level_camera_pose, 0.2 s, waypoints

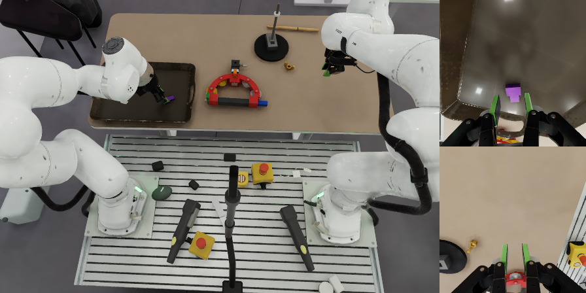R 379 922 710, -9 100 -1, 7 0 -100, 26. L -232 1027 670, 24 96 12, -46 1 89, 40. Camera 1073, -1 91 41, 100 1 0
R595730428491600499507500400026 L442757417524596512454501589040

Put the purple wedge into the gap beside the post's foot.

L442760418523597512454501589040
